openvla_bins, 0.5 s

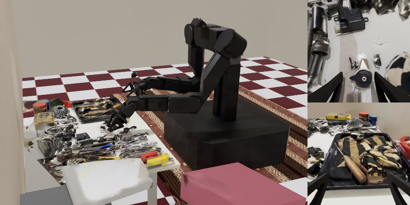R -170 -55 2165, -89 43 -17, -33 -34 88, 99. L -228 132 1853, -67 73 10, -24 -34 91, 52. Camera 803, 0 -94 -34

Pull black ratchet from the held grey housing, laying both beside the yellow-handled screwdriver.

136 135 123 128 115 122 253 128 129 126 128 128 128 110
